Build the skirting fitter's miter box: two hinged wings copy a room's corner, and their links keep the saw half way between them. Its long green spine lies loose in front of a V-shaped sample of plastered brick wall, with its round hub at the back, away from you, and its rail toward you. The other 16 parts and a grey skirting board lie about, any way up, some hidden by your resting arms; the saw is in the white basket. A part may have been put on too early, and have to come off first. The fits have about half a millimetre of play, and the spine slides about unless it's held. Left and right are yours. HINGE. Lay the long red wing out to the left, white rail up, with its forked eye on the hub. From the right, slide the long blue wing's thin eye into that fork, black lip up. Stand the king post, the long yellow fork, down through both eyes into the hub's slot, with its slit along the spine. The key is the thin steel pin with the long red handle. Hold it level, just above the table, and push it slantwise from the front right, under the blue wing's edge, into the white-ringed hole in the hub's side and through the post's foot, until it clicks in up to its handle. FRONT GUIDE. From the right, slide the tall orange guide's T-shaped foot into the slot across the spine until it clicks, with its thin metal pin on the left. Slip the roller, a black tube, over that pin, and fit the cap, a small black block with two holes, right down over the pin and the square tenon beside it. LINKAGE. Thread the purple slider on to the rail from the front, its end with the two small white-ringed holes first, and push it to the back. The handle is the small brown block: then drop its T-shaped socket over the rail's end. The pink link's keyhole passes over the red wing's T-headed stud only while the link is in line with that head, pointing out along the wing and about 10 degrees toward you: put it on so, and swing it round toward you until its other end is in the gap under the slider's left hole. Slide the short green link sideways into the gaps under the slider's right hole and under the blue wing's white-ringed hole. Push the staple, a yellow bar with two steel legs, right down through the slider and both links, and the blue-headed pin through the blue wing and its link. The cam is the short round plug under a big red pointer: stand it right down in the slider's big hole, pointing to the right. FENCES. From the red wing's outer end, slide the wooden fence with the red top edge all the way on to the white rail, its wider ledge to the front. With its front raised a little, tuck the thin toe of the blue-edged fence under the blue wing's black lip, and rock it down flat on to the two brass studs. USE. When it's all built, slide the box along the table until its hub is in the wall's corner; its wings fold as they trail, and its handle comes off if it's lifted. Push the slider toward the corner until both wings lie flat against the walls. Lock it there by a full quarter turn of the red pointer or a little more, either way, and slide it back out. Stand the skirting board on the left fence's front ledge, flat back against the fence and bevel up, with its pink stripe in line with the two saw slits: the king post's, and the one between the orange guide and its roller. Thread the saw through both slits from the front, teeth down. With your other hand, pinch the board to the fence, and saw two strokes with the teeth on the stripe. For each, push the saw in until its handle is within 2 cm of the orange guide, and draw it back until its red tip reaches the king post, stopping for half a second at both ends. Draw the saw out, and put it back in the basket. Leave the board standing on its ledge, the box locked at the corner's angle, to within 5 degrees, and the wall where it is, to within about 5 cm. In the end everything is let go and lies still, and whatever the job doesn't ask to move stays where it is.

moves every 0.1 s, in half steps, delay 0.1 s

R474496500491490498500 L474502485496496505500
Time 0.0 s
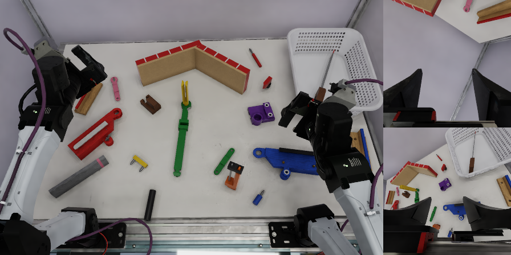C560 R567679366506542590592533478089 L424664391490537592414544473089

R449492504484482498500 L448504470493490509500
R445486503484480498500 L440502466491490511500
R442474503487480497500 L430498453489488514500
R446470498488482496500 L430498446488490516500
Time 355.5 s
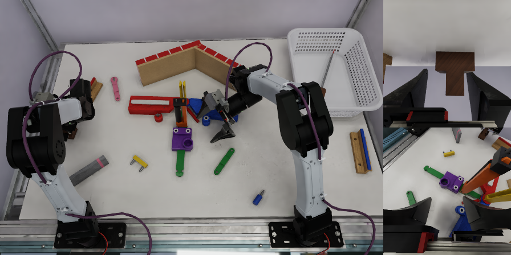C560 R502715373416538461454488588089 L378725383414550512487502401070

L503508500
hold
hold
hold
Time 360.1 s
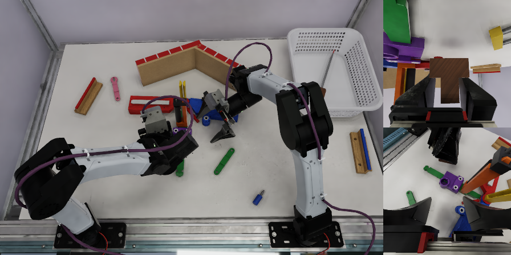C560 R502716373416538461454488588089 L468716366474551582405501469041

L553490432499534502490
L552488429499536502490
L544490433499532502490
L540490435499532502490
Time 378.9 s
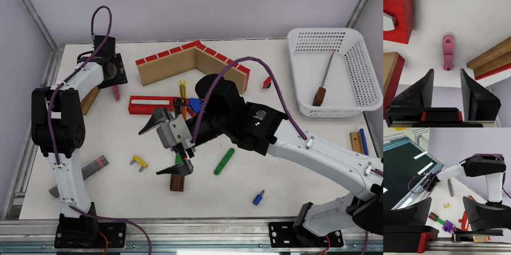C560 R471650322408523468460458582089 L424719426482578560404499473048

R475498546470550520500 L501496508
R474514556468554518500 L499496504
R482522569472554516500 L498498503
R488524577478552516500 L496498502
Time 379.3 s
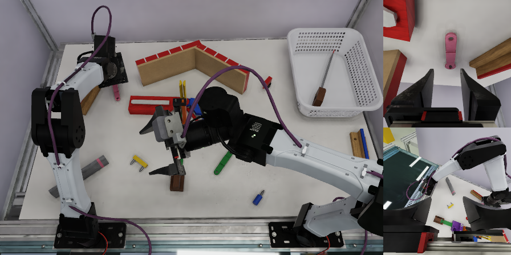C560 R468655325404519480475469592089 L424719427484577561403500474048

R492518572483546515500
R498524577487544513500
R502534585488544509500
R506548590488544506500
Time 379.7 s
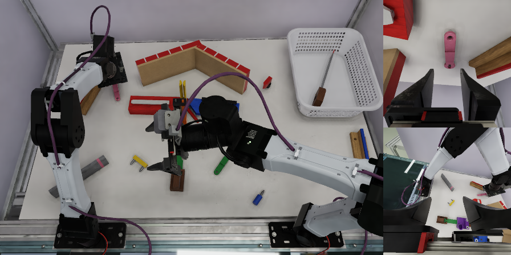C560 R467662332402518496492480598089 L424719427484577562404501474048

R504536574492536507500
R507536569492536507500
R512536570494536508500
R518546577492540507500
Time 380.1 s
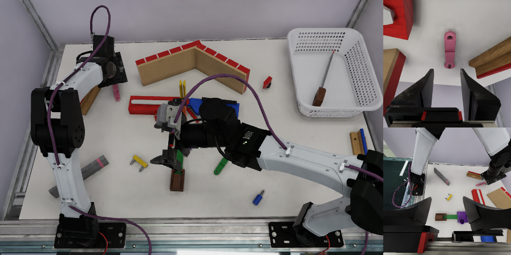C560 R469672341403522509506487599089 L424719427484577562404501474048

R516536568495536506500
R518538565495536506500
R521536564497536508500
R528548572495540506500
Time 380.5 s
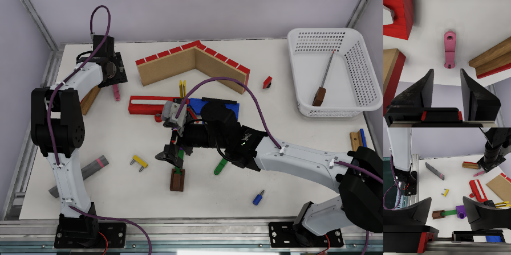C560 R472681348406526520518493598089 L424719427484577562404501474048

R522538563498536506500
R525540560497536508500
R529538558498538509500
R537548564497542508500
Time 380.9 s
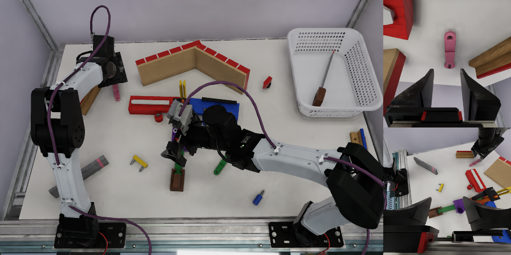C560 R476692354410531531532498595089 L424719427484577562404501474048

R530536556499536507500
R530536549500536510500
R528534542501534511500
R529538540501534511500
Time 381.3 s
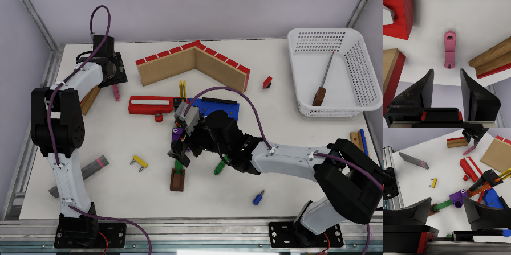C560 R481702359416536540544501590089 L424719427484577562404501474048

R527534541503532510500
R514518531507526511500
R504504521510520513500
R497498513510516513500
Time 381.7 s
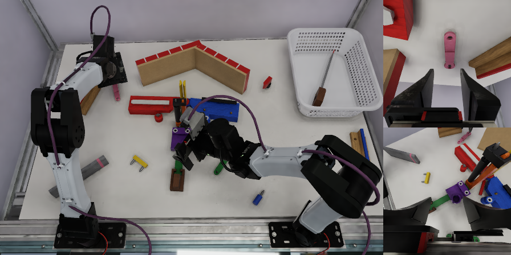C560 R484711360420539546551504586089 L424719427484577561404501474048

R495496509510514513500
R492496507510512513500
R492494504510510513500
R494494505509512512500
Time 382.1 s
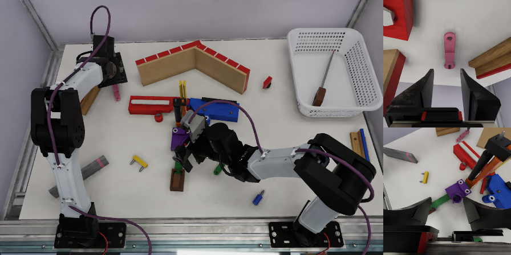C560 R484714360421538549554504584089 L424719427484577561403501474048

R495494504509510512500
R495490506510510510500
R498488509510510510500
R499484512510510510500
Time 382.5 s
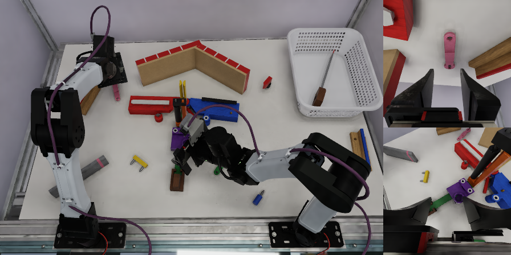C560 R484715359421538549554504584089 L424719427484577561403501474048

R500482513510510510500
R501484511508510509500
R501486511508510509500
R500486510507508508500
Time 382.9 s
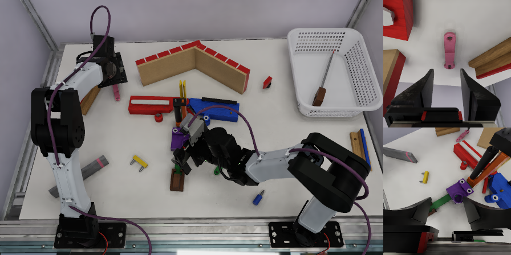C560 R484715359422537550555503583089 L424719427484577561403501474048

R497484508505506509500
R497484508504504508500
R498488503504502505500
R497494500
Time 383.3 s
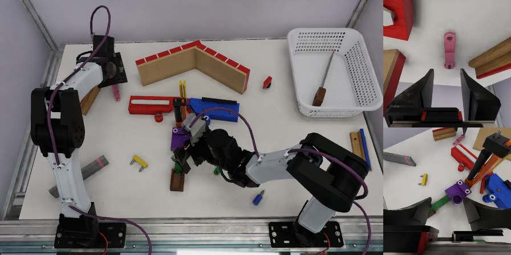C560 R484714361423533554558503581089 L424719427484577561403501474048

hold
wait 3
L498514506503498500500
L497524510506496499500
L496528512506496499500
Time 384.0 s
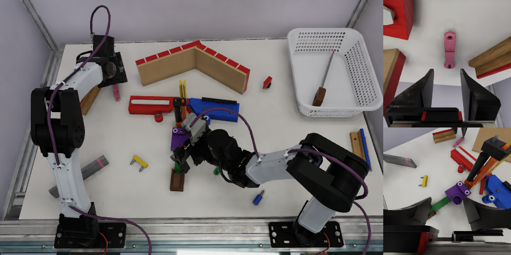C560 R483713361422532555558503581089 L424719428484577562403501474048

L494538508
L494544501
L494548495497498500500
L493542492
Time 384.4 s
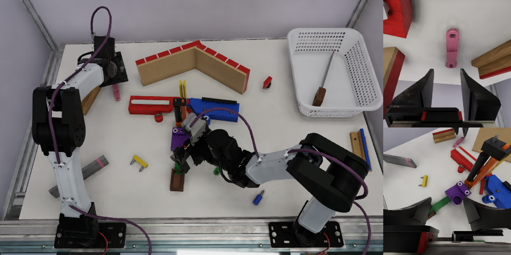C560 R483713361422532555558503581089 L424720430484575564404502474048

L493542492
L493542492
L493540492
L493542489494496501500
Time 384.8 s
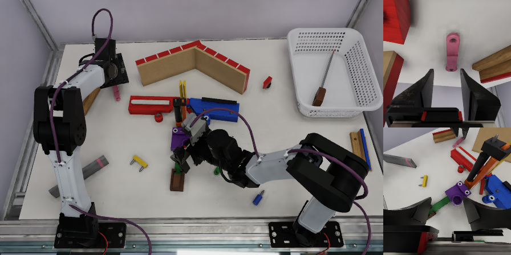C560 R483713361422532555558503581089 L424723430484576564404502474048

L491542488494496501500
L491536488
L493532489
L493528489
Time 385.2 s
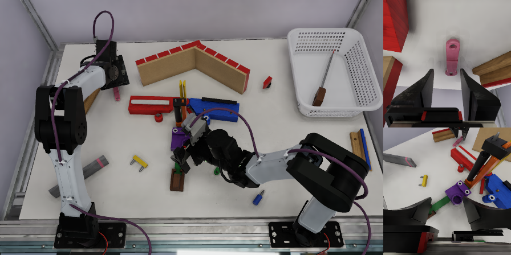C560 R484714361423532555558503581089 L424725430484576563404501474048

L493528489
L493528489
L493528489
L493524489
L494516495
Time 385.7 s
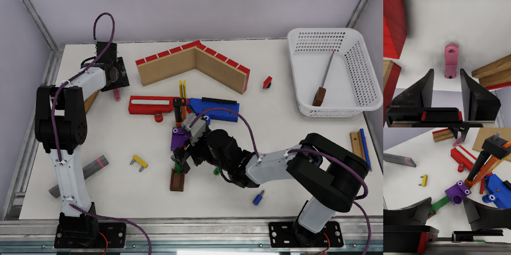C560 R484714361423532555558503581089 L424726429484577562404501474048

L496504499
hold
hold
hold
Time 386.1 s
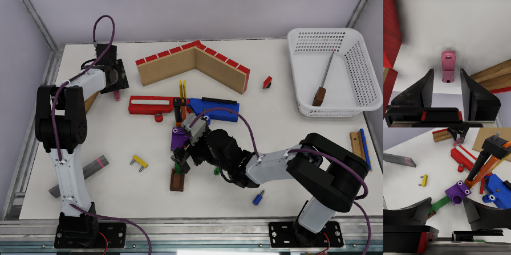C560 R484714361423532555558503581089 L423728428483577561404500473048

hold
L503498500500500500460
L501498498500500500460
L501498498500500500465
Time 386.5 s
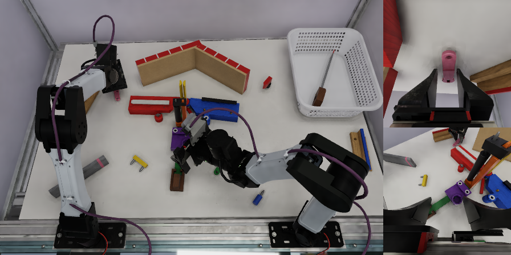C560 R484714361423532555558503581089 L423728428483577561404500472027

L501500498500502500483
L501498498500502500483
L501498498500502500483
L501498498
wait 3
L501482498
L501464498
L510444490494514501490
L519426482489526504490
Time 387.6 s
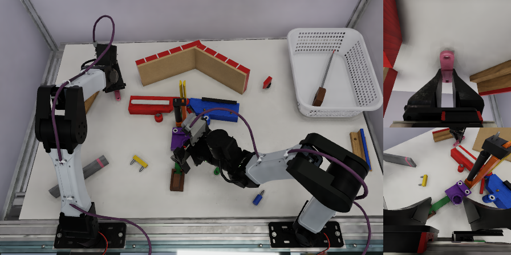C560 R484714361423532555558503581089 L423728428483577561404500472018

L528410476486540505490
L536398477488548506490
L542402475491554505490
L544414469489558504490
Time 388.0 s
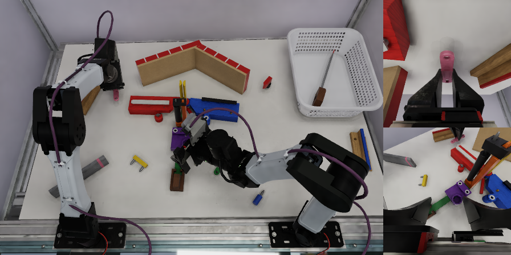C560 R484714361423532555558503581089 L425723424490582556401497486018

L548432464489560504490
L548444464490562503490
L551448464492562501490
L554448466493564499490
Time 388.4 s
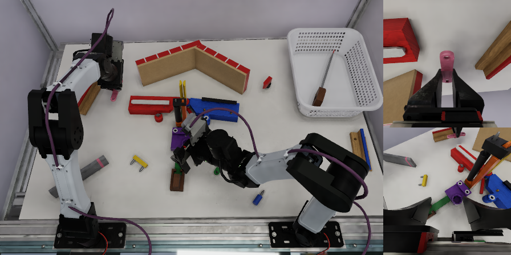C560 R484714361423532555558503581089 L428718419500586550401494510018

L556448467497564498490
L556448467498566496490
L556450467501566496490
L558452464502566494490
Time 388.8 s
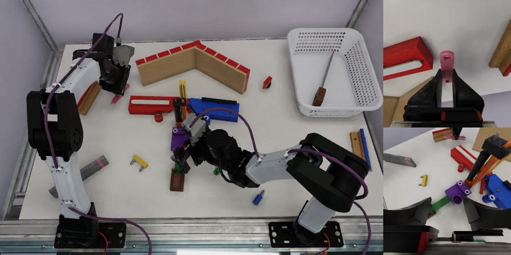C560 R484714361423532555558503581089 L433717414513589543407496536018

L559458462502566491490
L560462458500566490490
L560468452501566488490
L559472450501566488490
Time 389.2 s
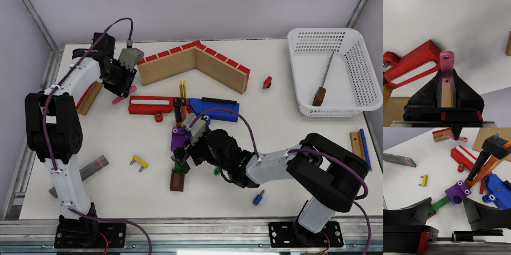C560 R484714361423532555558503581089 L438715410526589538420498560018

L562472446503566487490
L562472446502566484490
L563474445503566482490
L562474442505564481490
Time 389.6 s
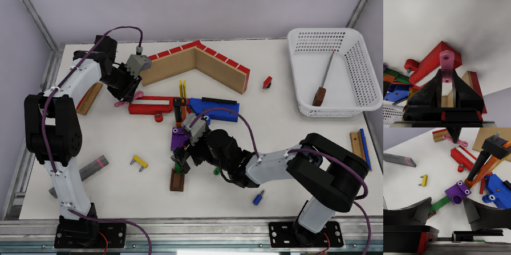C560 R484714361423532555558503581089 L443714405537588531436500577018

L564476441506564479490
L565476442508564476490
L567478443510564475490
L566482445509560472490
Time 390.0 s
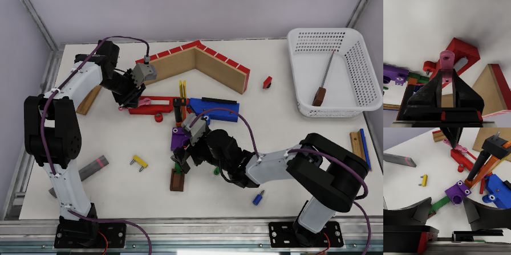C560 R484714361423532555558503581089 L449715399550584520461501592018

L555482454507548475490
L545488464505534481490
L535492474502522484490
L532498479500514487490
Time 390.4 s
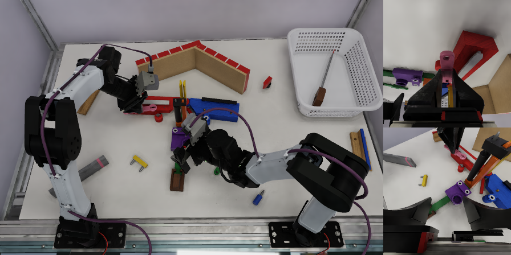C560 R484714361423532555558503581089 L453717395558580512479500598018

L529496485501512488490
L529496492503510487490
L529492492503510487490
L527494491501508488490
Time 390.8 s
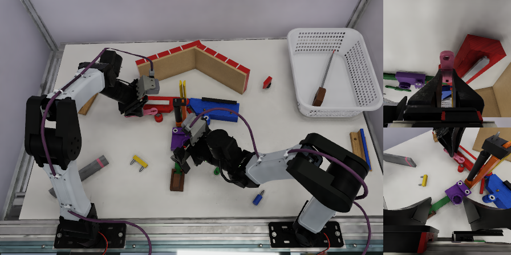C560 R484714361423532555558503581089 L453719393559580511481501598018

L526496492501508488490
L526496490500508490490
L526496490500508490490
L523496490499508492490
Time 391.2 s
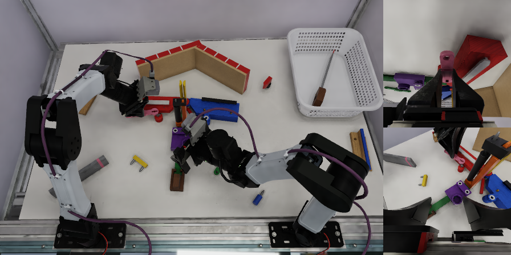C560 R484714361423532555558503581089 L454720394560579512481499598018

L521494489499508492490
L520494487498508493490
L520494487498508493490
L520494487498506493490
L520494487496506492490
L520494487496506492490
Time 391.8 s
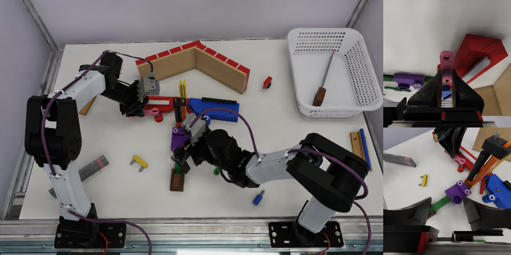C560 R484714361423532555558503581089 L454720394561579512482499598018

L517494488496506495490
L510496490496504495490
L503496492
L501498496
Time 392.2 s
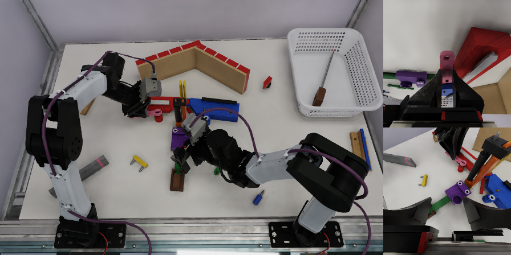C560 R484714361423532555558503581089 L457720393563577510485500599018

hold
hold
hold
L498498503
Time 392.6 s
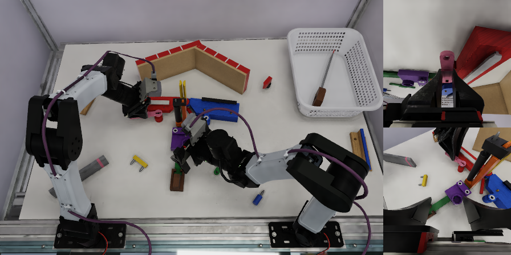C560 R484714361423532555558503581089 L457720392564577509485501599018

L498498503
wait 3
L500498503
L498492506502500501490
L495488506503502502490
L495488506
L495488509
L495494506
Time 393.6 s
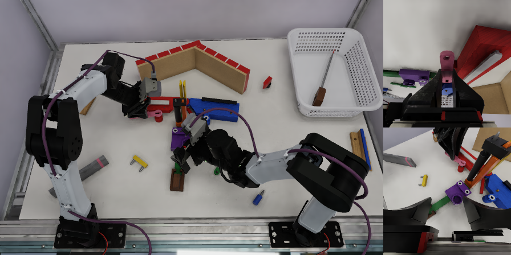C560 R484714361423532555558503581089 L457719392564577508486501599018

L497498508
L497500508
L497502508
L497504508
L497506508
L497506508
L497506508
L497506508
L497506508
L497506508
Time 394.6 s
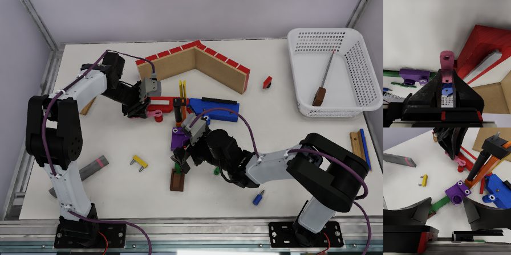C560 R484714361423532555558503581089 L457719392564577508486501599018

L495506506
L495506504
L494506501
L496506499
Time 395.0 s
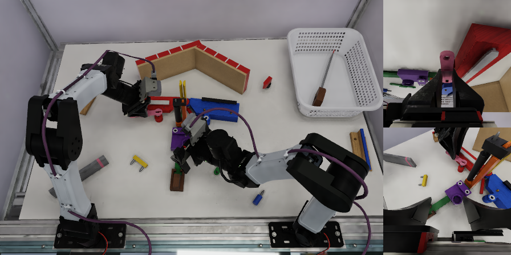C560 R484714361423532555558503581089 L457719393564576509487499599018

L496506499
L496506499
L496506499
L497506498
L497504498
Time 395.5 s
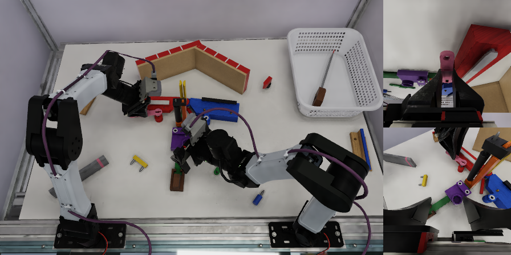C560 R484714361423532555558503581089 L457719393563577509487499599018

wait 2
L498496496
L498488493
L498490493
L498490493
L498492493
L498494493
L498496493
L498498493
L496500495
L498498496
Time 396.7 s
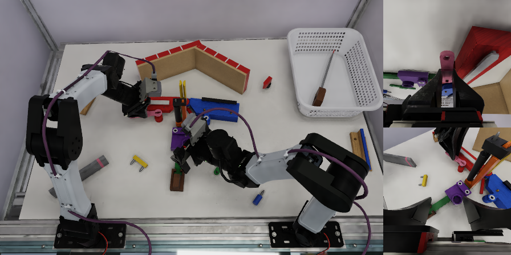C560 R484714361423532555558503581089 L457720392563577509487500599018

L497498498
L498496499
L498496499
L497494500
L497494500
L497494500
L500494500
L500494500
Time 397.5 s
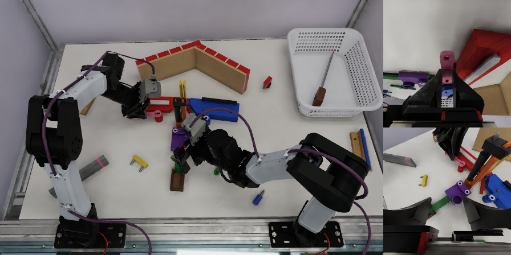C560 R484714361423532555558503581089 L456720392563577508486501599018

L502494501
L502494501
L502494501
L502494501
L502494501
L502496501
L502500504
L502502504
L502504504
L502506504
L502510501
L502512501
L501516498
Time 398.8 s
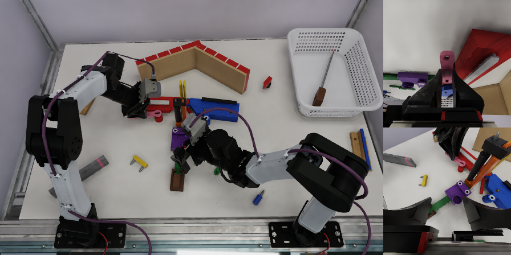C560 R484714361423532555558503581089 L456721392563577509486500599018

L502512501
L502512501
L502508501
L502508501
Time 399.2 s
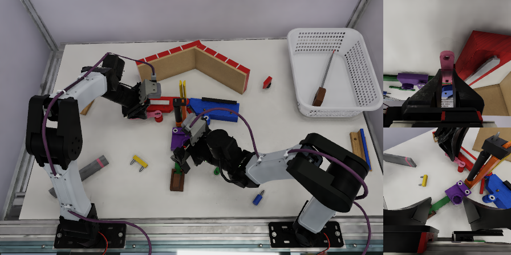C560 R484714361423532555558503581089 L456721392563577509486499599018

L501510498
L503510500
L501508498
L501508498
L501508498
L501508498
L501508498
L501506498
L501506498
L501506498
L501506498
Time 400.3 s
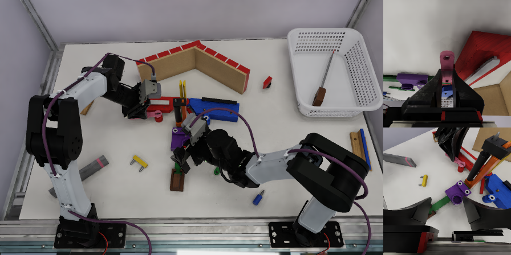C560 R484714361423532555558503581089 L456721392563577510486499599018

L500504500
hold
hold
hold
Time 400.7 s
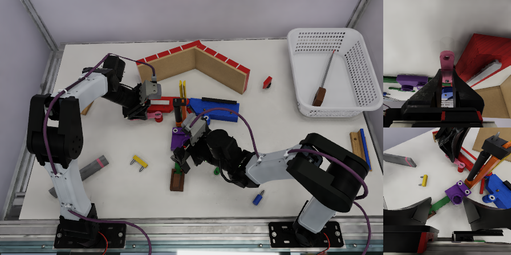C560 R484714361423532555558503581089 L456723392563577509486500599018

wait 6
L500502500
L500508500
L502510501
L500512500
L498514499
L497514498
L498512499
L498510499
L498510499
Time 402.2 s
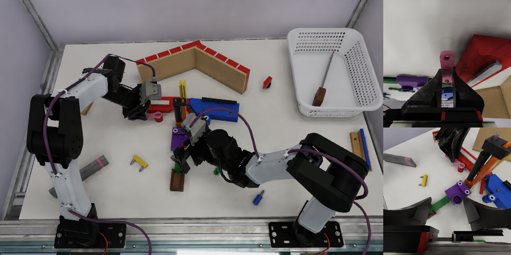C560 R484714361423532555558503581089 L456723392563577509486500599018

L498510499
L498510499
L498508499
L498506499
hold
